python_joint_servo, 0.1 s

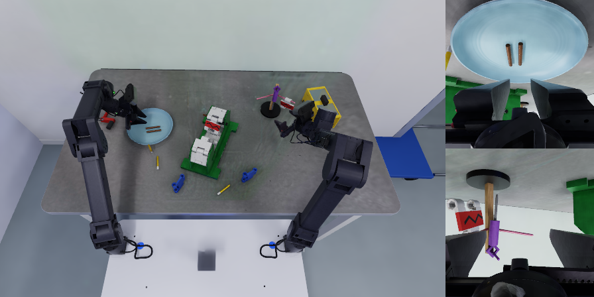R joints -17 106 58 12 -44 -30, 474 -310 123, 74 54 -40, -59 81 1, 83. L joints 10 142 127 -73 44 90, 498 274 77, 12 -67 -74, 98 18 0, 27. Camera -166 -34 928, 52 -2 -85, -1 -100 2
right.servo_j([-0.289, 1.848, 1.017, 0.205, -0.772, -0.525])
right.gripper.move(0.083)
left.servo_j([0.174, 2.472, 2.210, -1.280, 0.759, 1.579])
left.gripper.move(0.027)

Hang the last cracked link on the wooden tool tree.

right.servo_j([-0.182, 1.750, 0.949, 0.201, -0.577, -0.394])
left.gripper.move(0.028)
